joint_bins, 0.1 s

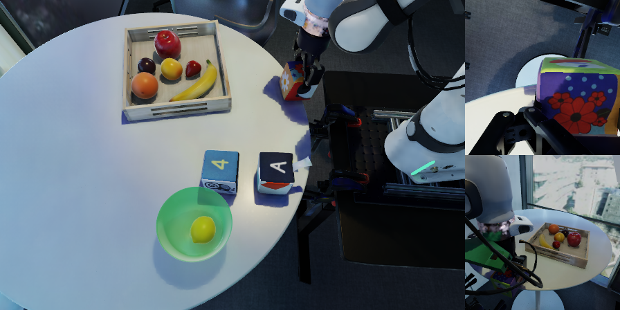R joints -28 -12 1 -166 2 154 -44, 313 -161 55, 1 0 -100, -28 96 0, 70. Camera 465 406 676, 2 -45 -89, -100 -7 1

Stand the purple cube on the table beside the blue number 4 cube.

129 118 129 128 128 118 129 144
